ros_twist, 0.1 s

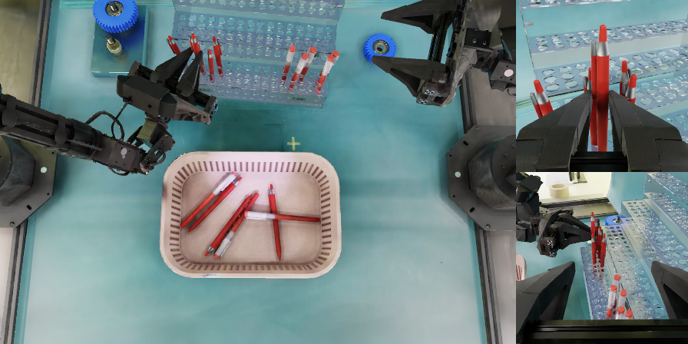R 145 -182 268, 26 96 -12, 96 -27 1, 63. L 187 103 133, 91 -42 -2, -42 -91 -1, 11. Camera -161 6 793, 21 -2 -98, 0 -100 2

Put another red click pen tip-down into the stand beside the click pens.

right_twist: {linear: {x: 0.000, y: 0.000, z: 0.000}, angular: {x: 0.00, y: 0.00, z: 0.00}}
right_gripper: {position: 0.064}
left_twist: {linear: {x: 0.000, y: -0.006, z: -0.018}, angular: {x: 0.00, y: 0.00, z: 0.00}}
left_gripper: {position: 0.000}
